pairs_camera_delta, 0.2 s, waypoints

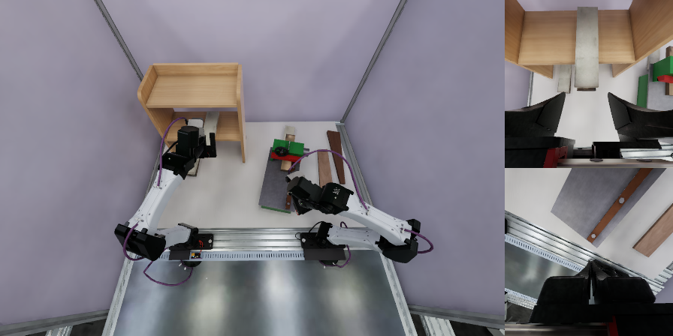R 180 157 804, -24 10 97, 90 -36 26, 0. L -213 -90 848, 3 -46 89, 100 2 -2, 86. Camera 964, -1 -52 -85

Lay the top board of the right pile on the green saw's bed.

R: position x=+0 y=+0 z=+1 rotation rx=-0.1 ry=+0.5 rz=+0.2 | L: position x=+2 y=-46 z=+47 rotation rx=+0.0 ry=+0.3 rz=+0.2 grip=+1
